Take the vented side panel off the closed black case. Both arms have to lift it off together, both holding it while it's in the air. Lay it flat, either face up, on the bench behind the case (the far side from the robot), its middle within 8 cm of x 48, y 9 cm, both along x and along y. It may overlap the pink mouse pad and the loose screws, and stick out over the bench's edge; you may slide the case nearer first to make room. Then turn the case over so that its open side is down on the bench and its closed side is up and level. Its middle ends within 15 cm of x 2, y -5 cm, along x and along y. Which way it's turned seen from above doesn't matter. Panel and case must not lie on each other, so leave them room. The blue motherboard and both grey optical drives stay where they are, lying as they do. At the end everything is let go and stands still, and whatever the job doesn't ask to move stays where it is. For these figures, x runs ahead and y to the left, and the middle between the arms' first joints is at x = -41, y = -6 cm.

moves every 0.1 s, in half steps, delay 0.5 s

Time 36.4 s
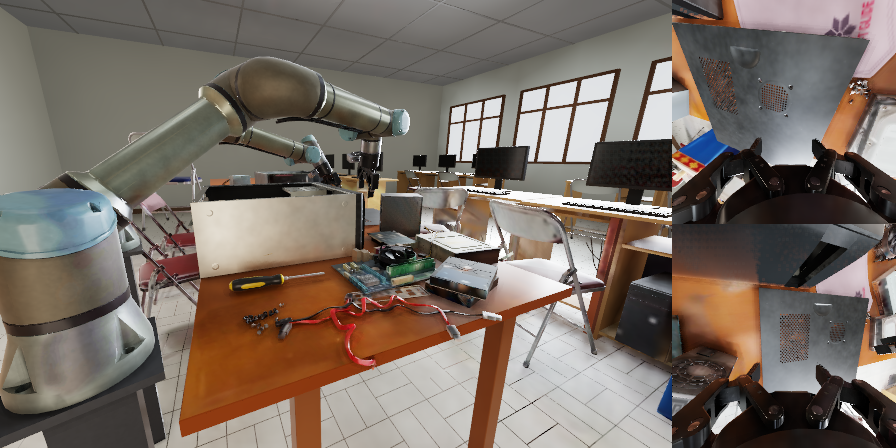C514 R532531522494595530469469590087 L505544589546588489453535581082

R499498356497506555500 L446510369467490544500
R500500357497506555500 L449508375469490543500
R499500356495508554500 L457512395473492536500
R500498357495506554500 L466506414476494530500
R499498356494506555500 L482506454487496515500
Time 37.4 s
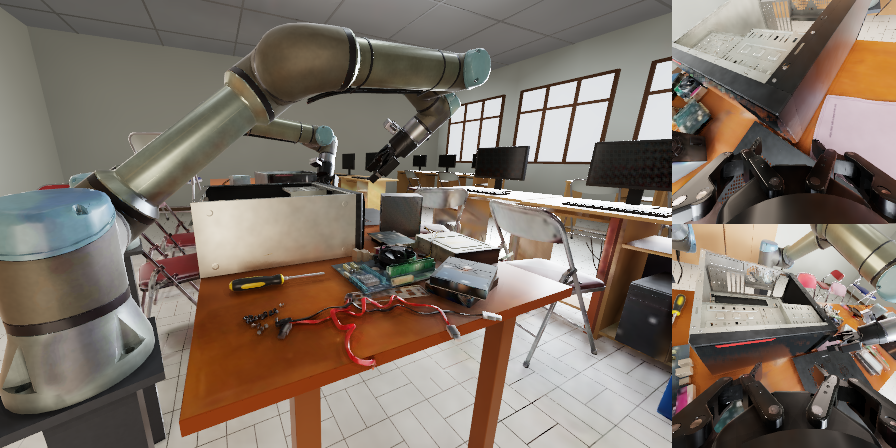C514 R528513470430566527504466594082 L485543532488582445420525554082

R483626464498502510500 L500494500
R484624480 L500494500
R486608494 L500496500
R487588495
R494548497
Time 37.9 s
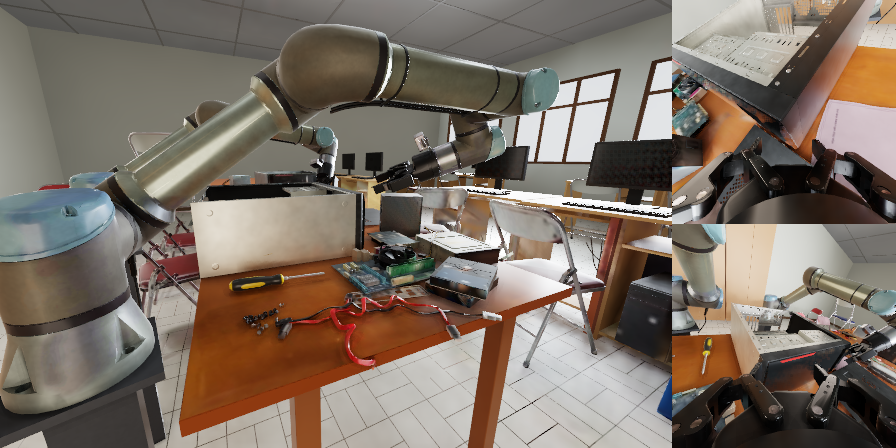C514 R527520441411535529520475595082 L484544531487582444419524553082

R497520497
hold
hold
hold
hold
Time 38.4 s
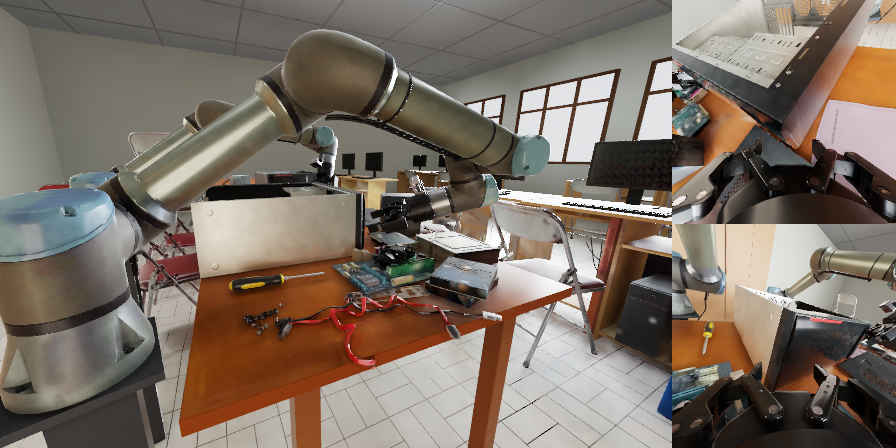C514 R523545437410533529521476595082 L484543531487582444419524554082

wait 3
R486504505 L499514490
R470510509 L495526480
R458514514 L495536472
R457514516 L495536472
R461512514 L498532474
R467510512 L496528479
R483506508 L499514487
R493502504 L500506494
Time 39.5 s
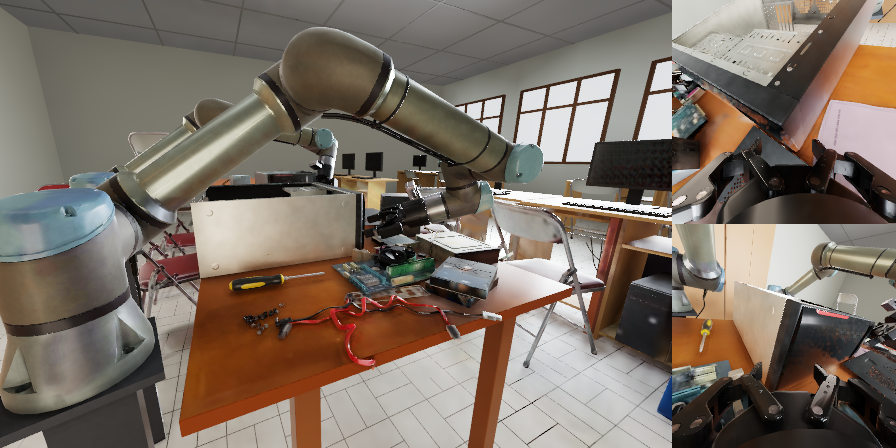C514 R520547438410533529522476595082 L484546529487582444419524554082

hold
hold
R498500504 L501500499
R497500506 L503500497
R497500506 L502500496
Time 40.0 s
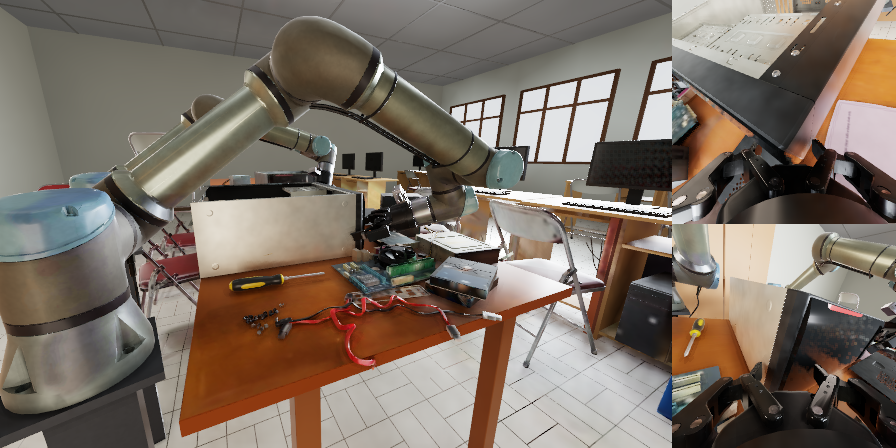C514 R513550440410533529522476595082 L483552524487582444419524554082

R498500504 L502500496
R498500504 L500500494
R498500507 L502500493
R498500507 L502500493
R500500500 L500500500
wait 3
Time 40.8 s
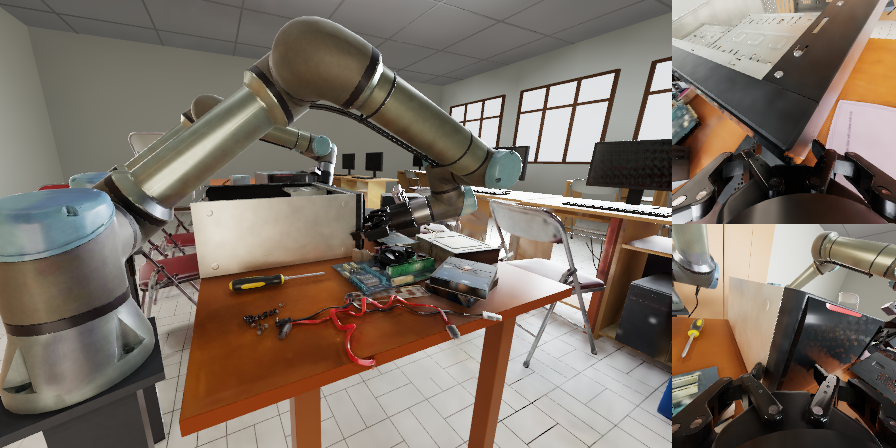C514 R513550441410533529522476595082 L483552523487582444419524554082

hold
R500500503 L500502497
R498498504
R498498504 L502500496
R498498507 L503500494
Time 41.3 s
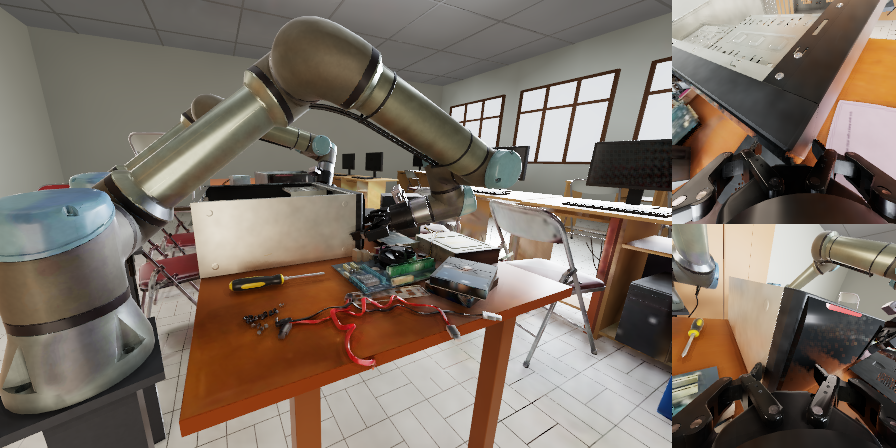C514 R513550441410533529521476595082 L483552523487582444419524554082

R498498507 L502500496
R498498507 L502500496
R498498504 L503500494
R498498504 L503500494
R498498504 L503500494
R498498504 L503500494
R498498504 L503500494
R498498504 L503500494
R497498506 L502500493
R497498506 L502500493
R497498506 L502500493
R498496507 L502500493
R498496507 L502500493
R497496506 L502500493
R497498506 L502500493
R497498506 L502500493
R497498506 L502498493
R497498506 L502498493
R497498506 L502500493
R497498506 L502500493
R498494507 L502496493
R498492507 L502494493
R498486507 L503488492501500499500
R497484506500500497500 L504482493
R497478506 L504478493500500497500
R497476506502500496500 L504476493499500496500
R497472506 L504470493
R498466507502500496500 L504466493500500494500
R498466507502500496500 L504464493
R498462507 L504462493500500494500
R498464507503500497500 L504464493500500494500
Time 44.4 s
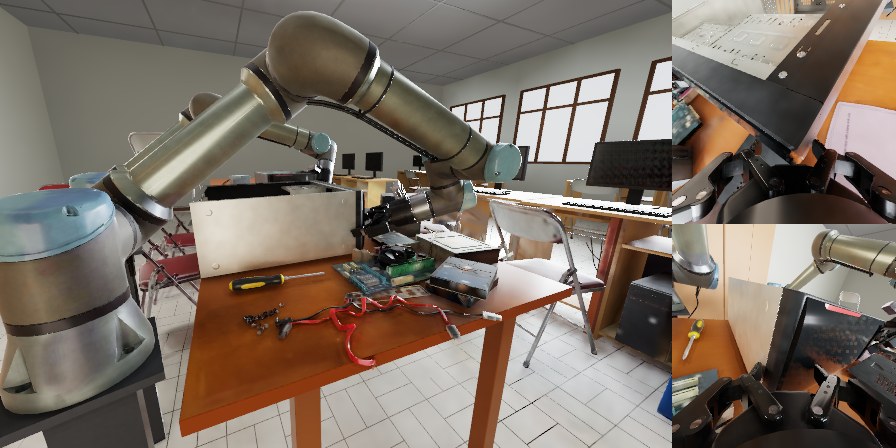C514 R513547441411534529521475595083 L483550523488583445419524554082

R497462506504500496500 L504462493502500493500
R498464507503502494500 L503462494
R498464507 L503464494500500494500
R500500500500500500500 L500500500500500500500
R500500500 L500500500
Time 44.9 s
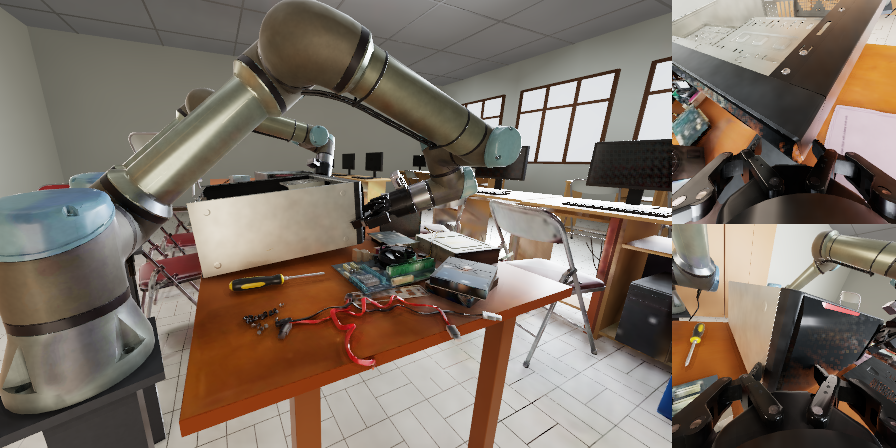C514 R513540441411536529520474594083 L483543523490584446420525554083

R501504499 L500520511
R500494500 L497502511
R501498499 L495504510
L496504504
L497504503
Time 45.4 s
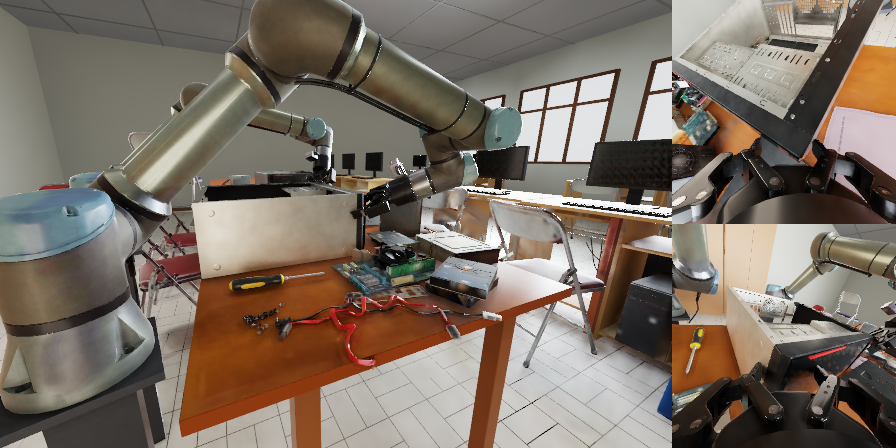C514 R513535441412538530520472594082 L483538524493585448421527554082

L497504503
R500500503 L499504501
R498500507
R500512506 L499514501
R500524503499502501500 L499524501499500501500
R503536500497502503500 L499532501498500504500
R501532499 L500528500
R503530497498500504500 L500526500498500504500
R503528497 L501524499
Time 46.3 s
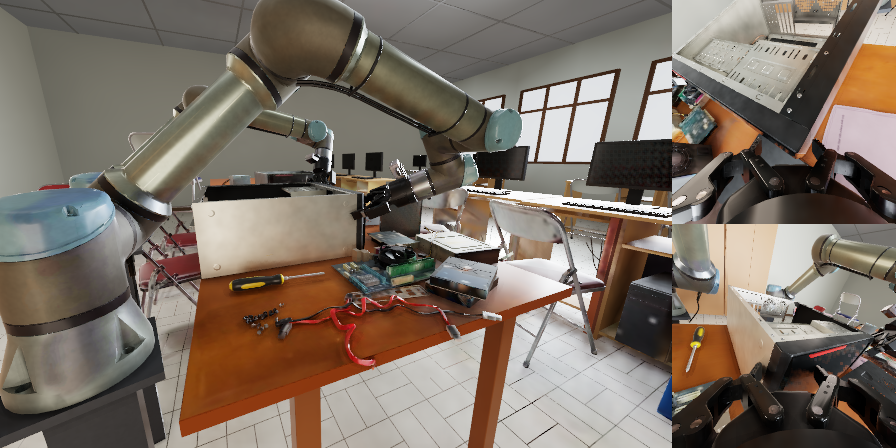C514 R513535441412538529519472594082 L483539525492585447420527554082

R503530497498500504500 L501526499497500503500
R504528499 L501520499
R501524499498500504500 L500518500497502503500
R501522499 L500516500
R501518499 L500518500
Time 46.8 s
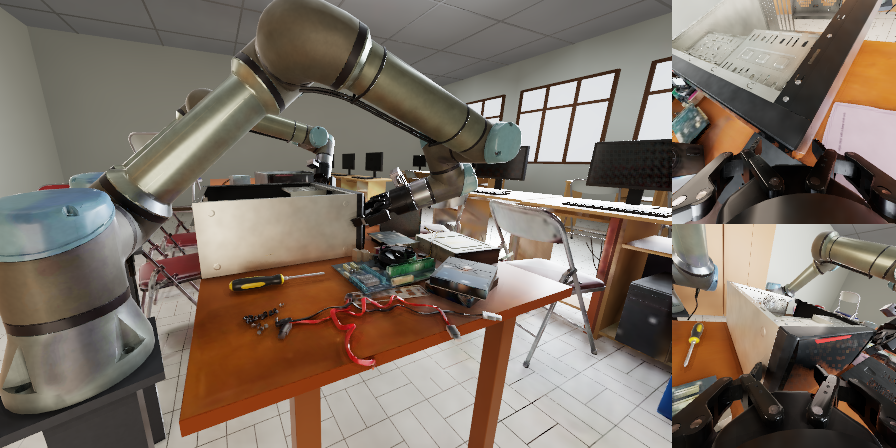C514 R513541441412537530520473594082 L483545525490584446420525554082

R504518499500500503500 L500516500499500501500
R501518499 L500514500
R501518499 L500512500
R501516499499500501500 L499510501499500501500
R501514499 L499512501
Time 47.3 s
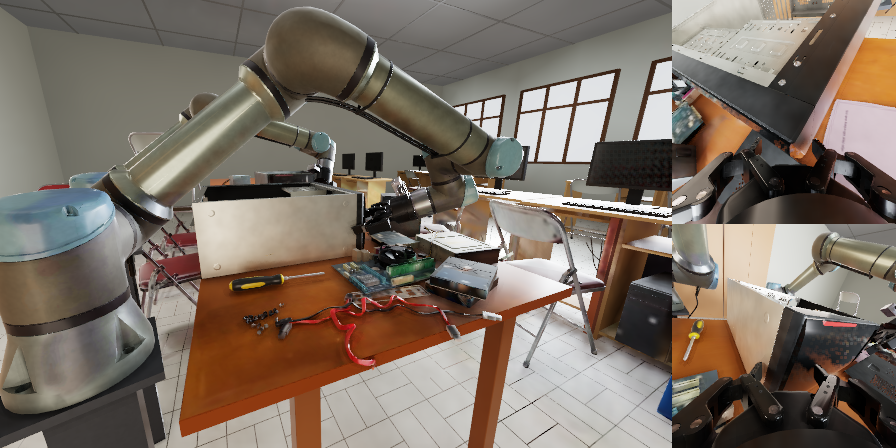C514 R513546441411535529521474594082 L483550525489583445420525554082

R501512499 L500510500
R501512499 L500508500
R501512499500500503500 L500508500499500501500
R499508501 L501506499
R497504503 L503502497
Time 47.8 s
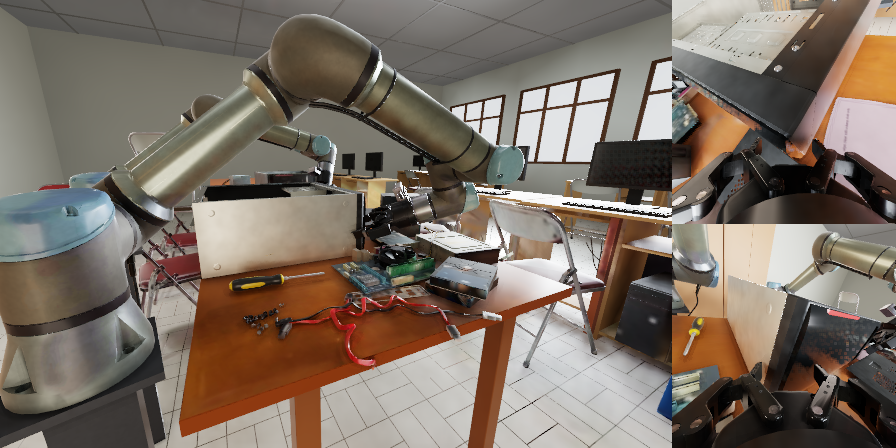C514 R514549441411534529521475594082 L483553525488582445420525554082

R497502506 L503498494
R497502506 L502498493
R497502506 L503498494
R498502504 L503498494
R498502507 L503496494
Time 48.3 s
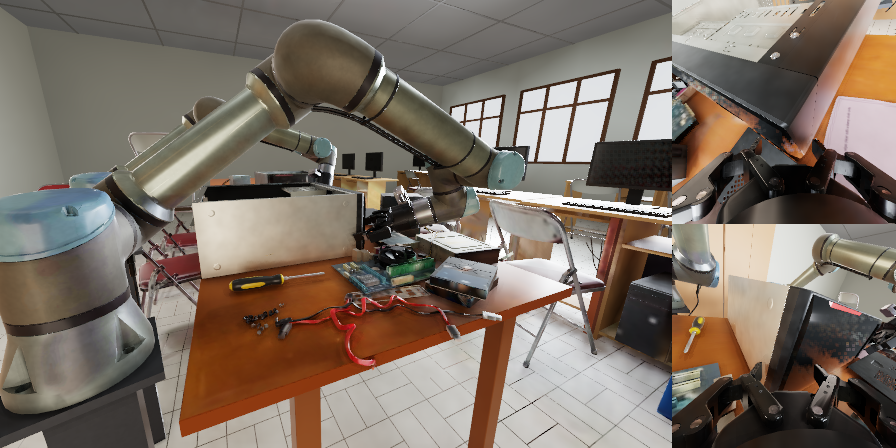C514 R514550440410533529522475594082 L483554525487582444420524554082

R498502504 L503498494
R499498501 L503492497
R500496500 L503490497
R500492500 L502488496
R500490500 L502488496
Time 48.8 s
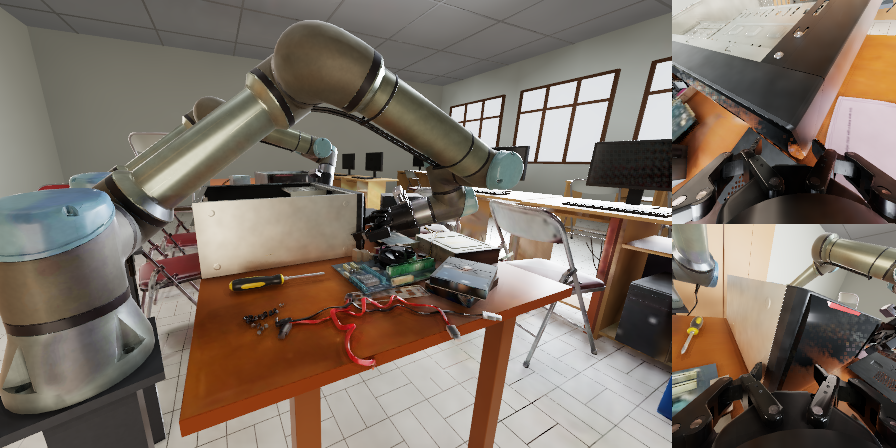C514 R514550441410533529522475594082 L483554524487582444419524554082

R500494500 L503488497
R500496500 L503492497
L503494497
L502496496
L502496496
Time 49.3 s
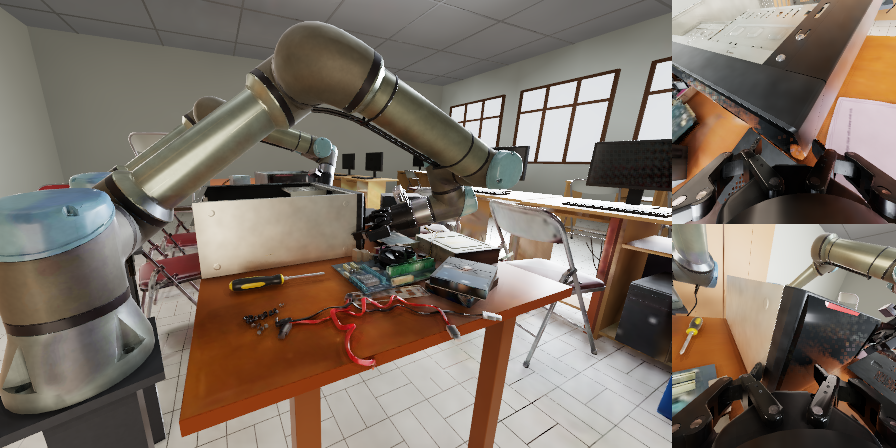C514 R514550442410533529522475594082 L483554524487582444419524554082

L503496497
L503496497
L502496496
L502498496
L502498496
L502498496
L502498496
R500496500 L502496496
R499494501 L502494496
R499492501 L502492496
R499492501 L502490496
R499492501 L503488497
R499492501 L504486496
R499494501 L504488496
R500496503 L503492494
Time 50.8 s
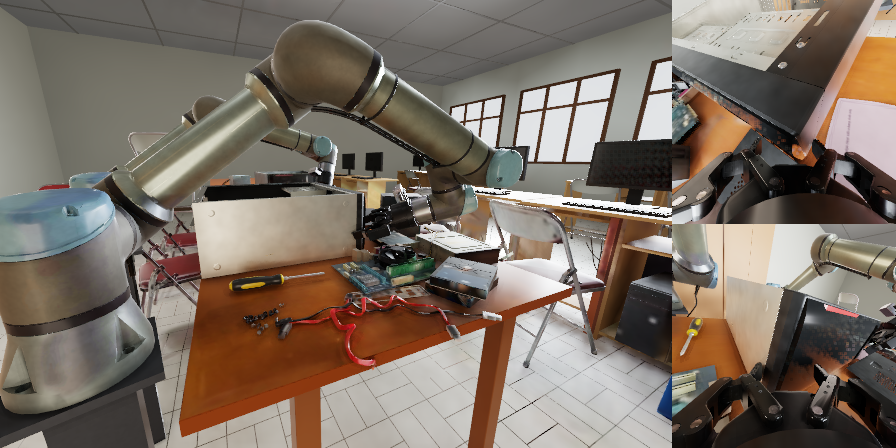C514 R514549442410533529522475594082 L484553524487582444419524554082

R500496503 L504492496
R500496503 L504492496
L504492496
L502494496
L502494496
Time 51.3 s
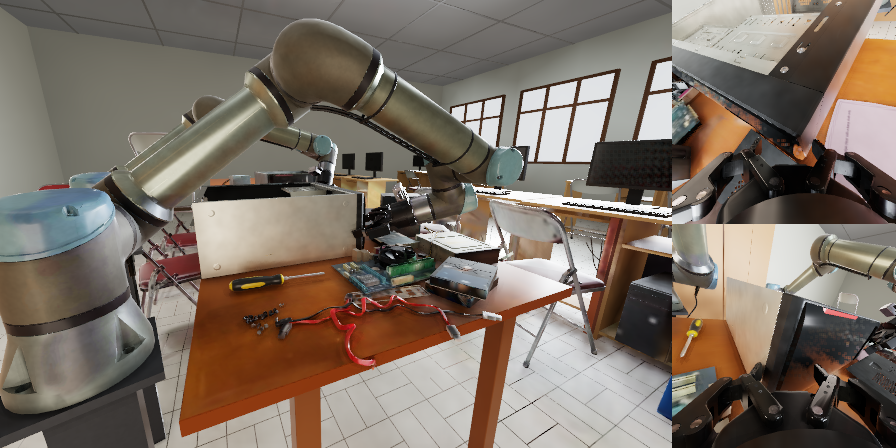C514 R514548442410533529522475594082 L483552524487582444419524554082

L502494496
L503496494
L503496494
L503494494
L502494496
R499496501 L503494494
R499494501 L503492494
R499494501 L503490494
R499492501 L503490494
R498492504 L503488494
R498490504 L504488496
R498492504 L506488495
R499494501 L506490495
R499496501 L504492493
R499496501 L504494493
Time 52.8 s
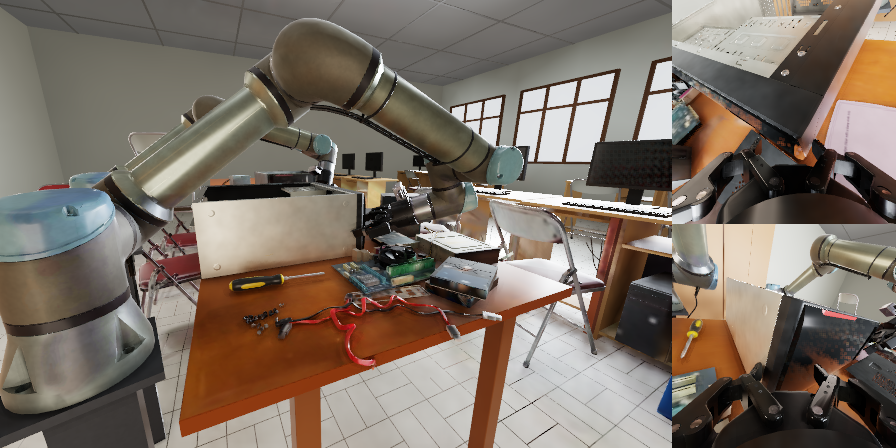C514 R514548442410533529522475594082 L483551524487582444419524554082

R499496501 L504494493
R499496501 L504494493
R499496501 L503494494
R499496501 L504494493
R499496501 L504494493
R499498501 L504494493
R499498501 L503494494
R499498501 L503494494
R499498501 L504494493
R500500503 L504496493
R500502503 L504498493
R498502504 L504500493
R497504503 L504500493
R497506503 L504502493
R497508503 L504502493
R500500500 L500500500
hold
R501498499 L499500501
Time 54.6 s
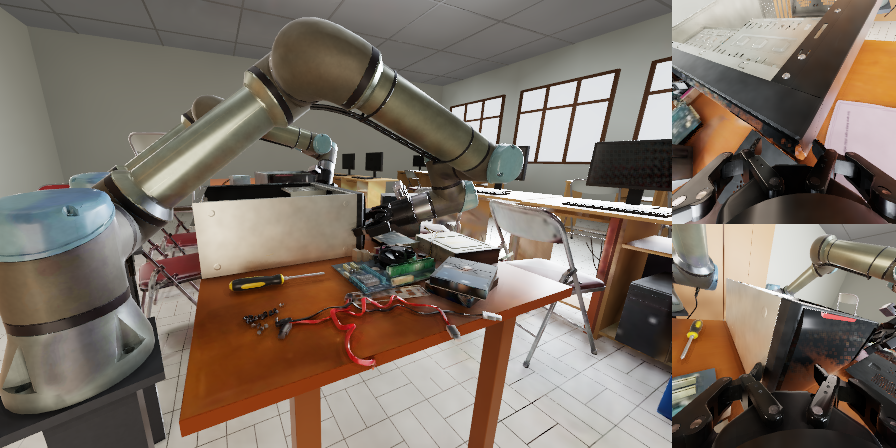C514 R514547442410533529522475594082 L483551524487582444419524554083

R502500496
hold
hold
hold
hold
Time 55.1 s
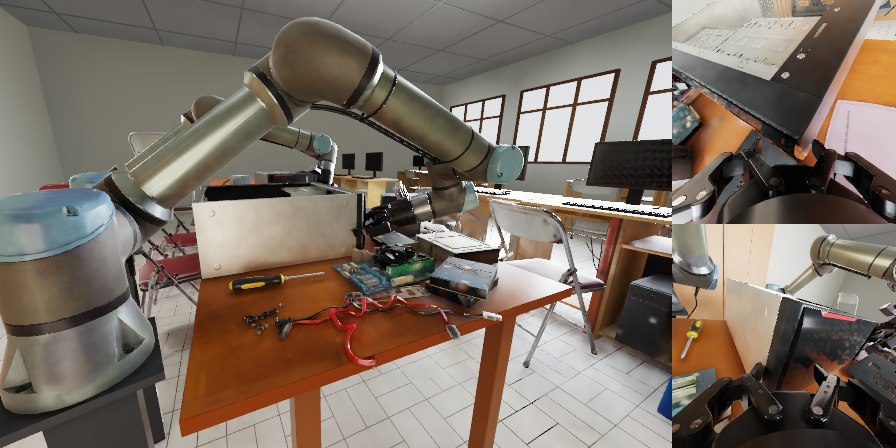C514 R514547442410533529522475594082 L483551524487582444420524554082

R500502497 L500500503
R502500496 L498500504
R502504496 L497502503
R501508499 L497506500
R500510500 L497508500
R500510500 L497506500
R500508500 L497506500
R500510500 L497506500
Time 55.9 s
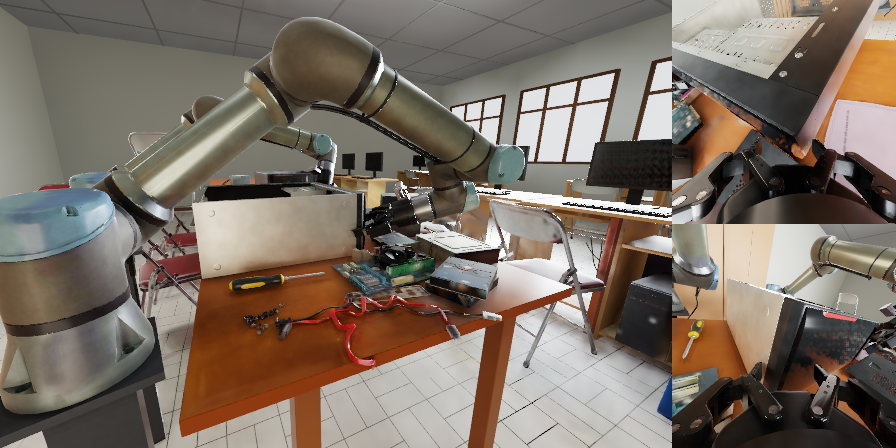C514 R514548441410533529522475594082 L483551525487582444419524554082

R500508500 L500504500
R500508500 L499504499
R500504500
hold
hold
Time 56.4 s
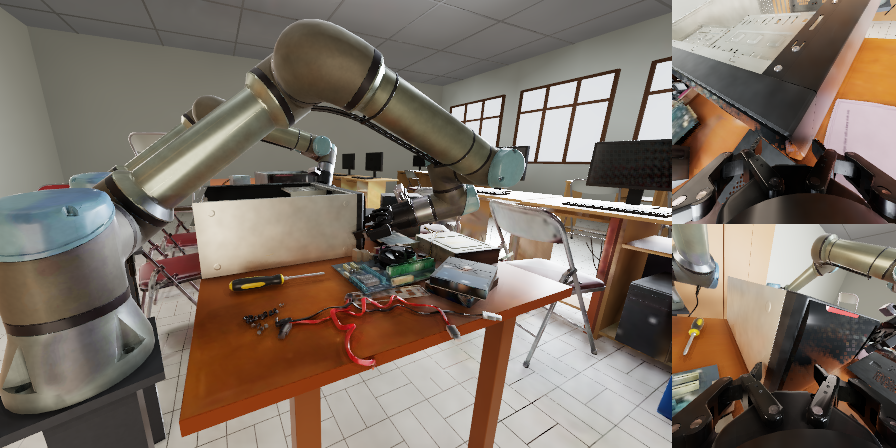C514 R514549441410533529522475594082 L483552525487582444419524554082

R499500501
R498500504 L502498496
R497500506 L502498496
R497500506 L503498494
R498498507 L503498494
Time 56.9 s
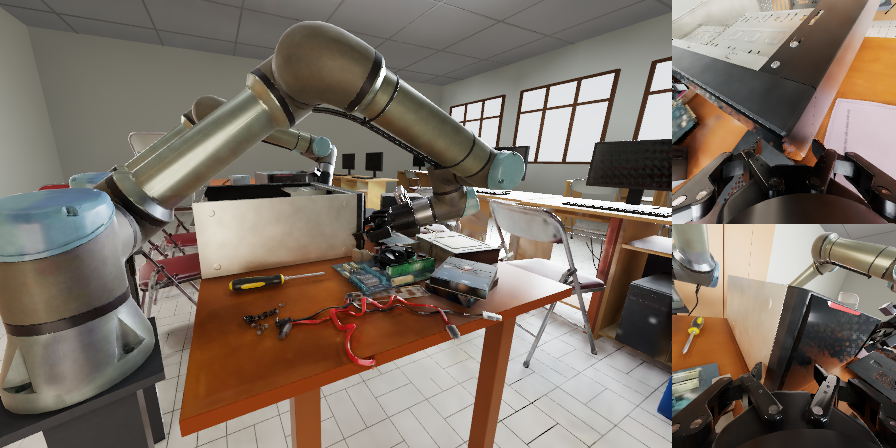C514 R514550441410533529522475594082 L483553525487582444419524554082

R498498507 L504498493
R498498507 L503498494
R498498507 L503498492
R497498508 L505496490
R497498508 L505496490
R498498507 L505496490
R498498507 L505496490
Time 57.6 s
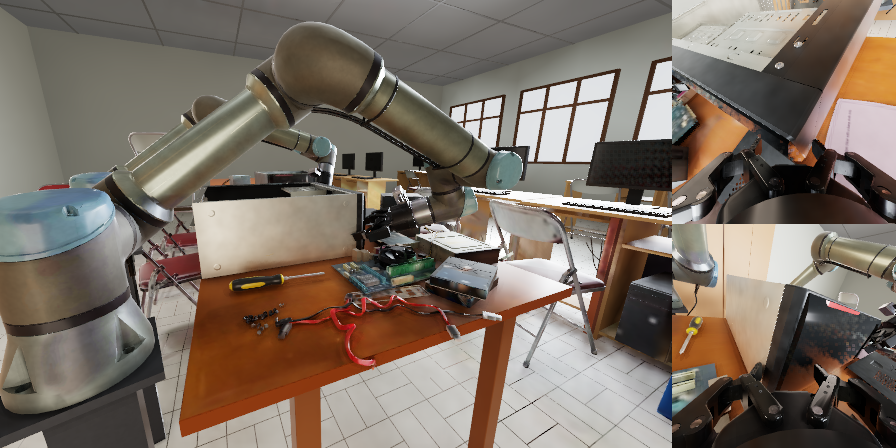C514 R514550442410533529522475594082 L483553524487582444419524554082

R498498507 L505496490
R498498507 L505496490
R498498507 L505496490
R498498507 L505496490
R498498507 L505496490
R497496508 L505494490
R497494508 L505492490
R497490508500500497500 L503488489500500497500
R497486508 L505484487
R496482507 L506480489
R496484507503500497500 L506482489500500497500
R496484507 L506482489
R496486507 L506484489
R497490508 L506488489
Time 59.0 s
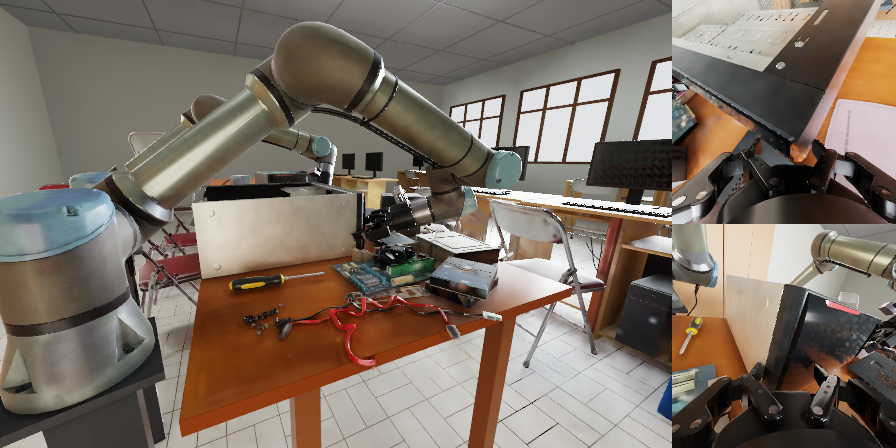C514 R514550442410533529521475595083 L482553524487582445419524554083

R497490508 L506490489
R497494508 L506492489
R497494508 L506492489
R497494508 L506492489
R497494508 L507492490
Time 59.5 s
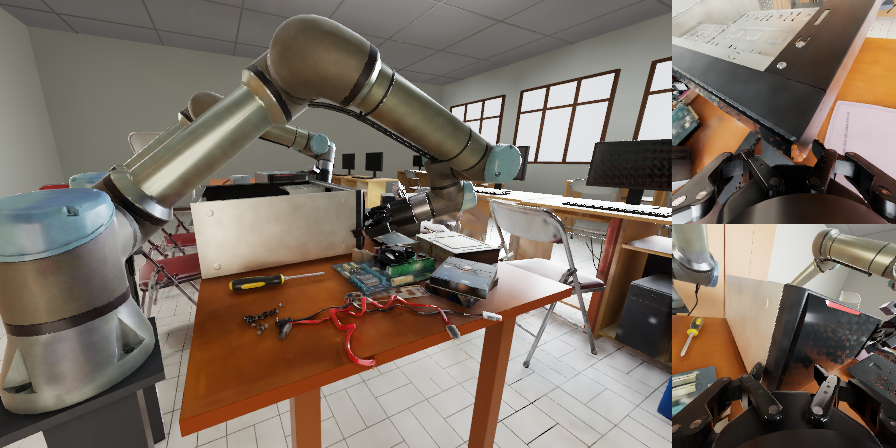C514 R513548442411535529520474594083 L482551524488583445419525554083

R497494508 L507492490
R497494508 L506492489
R497494508 L506494489
R497494508 L506494489
R497494508 L507494490
R497494508 L507494490
R497490508 L507490488
R497488508 L507488488
R497482508 L507482488
R495478510 L507478488500500497500
R495476510501502499500 L507474488
R495476510 L506476486
R497478508 L506476486
R498478510501502499500 L506476486
R498476510 L507476488497502497500
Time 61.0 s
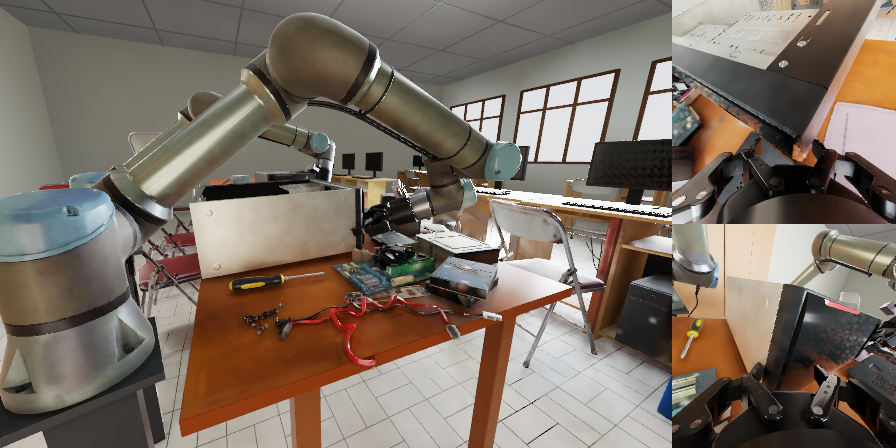C514 R513547442411535529520474594083 L482549524488583445419524554083

R498476510 L507476488
R498476510 L507476488
R498476510 L507476488
R498478510 L507476488
R498480510501502499500 L507478488499500496500
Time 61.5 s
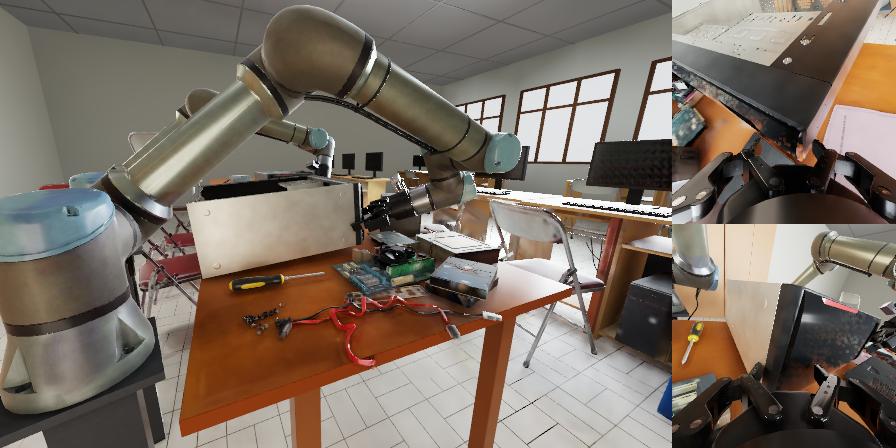C514 R513543442411535529520474594083 L482546524489583446420525554083

R498484510 L507484488
R498488510 L507488488
R498492510 L507492488
R498492510 L507494488
R498494510 L507494488
